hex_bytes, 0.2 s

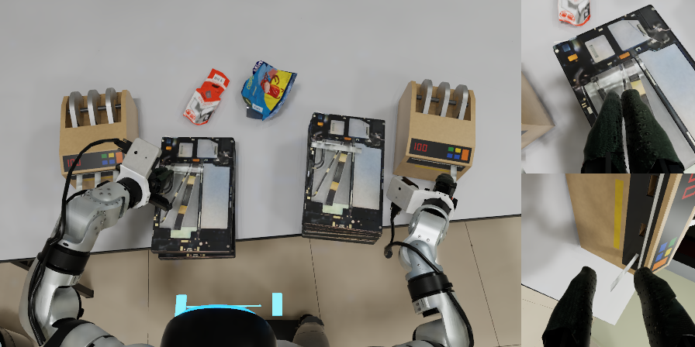R 366 853 347, 46 56 69, 14 -81 57, 28. L -173 806 349, 36 70 62, 88 -2 -48, 0. Camera 944, 1 92 40, 100 -1 0

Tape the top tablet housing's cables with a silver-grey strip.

7EE8018718078008079BA7DB7CD7F48007E880EFFF
